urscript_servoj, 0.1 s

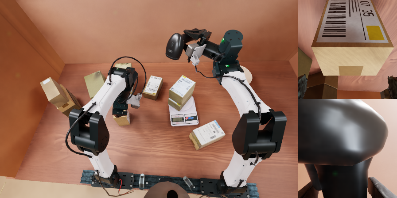R joints 6 112 97 22 -52 -68, 533 -66 392, 54 84 7, 20 -21 96, 55. L joints -12 109 94 -85 -22 66, 322 251 150, -9 41 -91, -98 -18 2, 91. Camera -3 3 822, 49 12 -86, 7 -99 -9
servoj([0.1084, 1.9633, 1.6889, 0.3888, -0.8990, -1.1875]) # right
rq_move(103) # right
servoj([-0.2135, 1.9037, 1.6321, -1.4881, -0.3895, 1.1574]) # left
rq_move(1) # left

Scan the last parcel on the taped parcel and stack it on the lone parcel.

rq_move(212) # right
servoj([-0.2387, 1.9160, 1.6199, -1.4871, -0.4483, 1.1357]) # left
